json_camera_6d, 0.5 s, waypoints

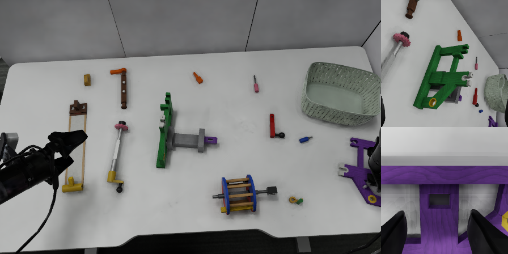R 495 124 853, 26 46 85, -23 88 -41, 50. L -261 48 705, 54 -38 75, 52 -55 -65, 99. Camera 861, -2 -43 -90
{"right": {"position": [0.495, 0.124, 0.853], "rotation": [0.938, 0.089, -0.336, -0.230, 0.884, -0.408], "gripper": 0.050}, "left": {"position": [-0.261, 0.048, 0.705], "rotation": [-0.664, -0.740, 0.101, 0.519, -0.555, -0.650], "gripper": 0.099}}

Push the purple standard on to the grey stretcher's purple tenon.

{"right": {"position": [0.502, 0.134, 0.866], "rotation": [0.938, 0.081, -0.338, -0.229, 0.875, -0.426], "gripper": 0.050}, "left": {"position": [-0.260, 0.048, 0.705], "rotation": [-0.663, -0.741, 0.101, 0.521, -0.554, -0.649], "gripper": 0.100}}
